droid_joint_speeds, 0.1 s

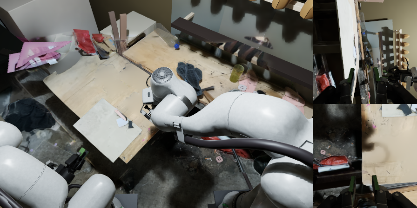R joints 47 3 -9 -131 -8 136 -91, 432 17 193, 12 -5 -99, 67 74 4, 29. L joints 53 44 20 -147 -78 78 103, 279 440 55, 85 -52 1, 0 1 100, 34. Camera -1 52 1046, 48 1 -88, -3 -100 -2

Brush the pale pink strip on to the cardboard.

done
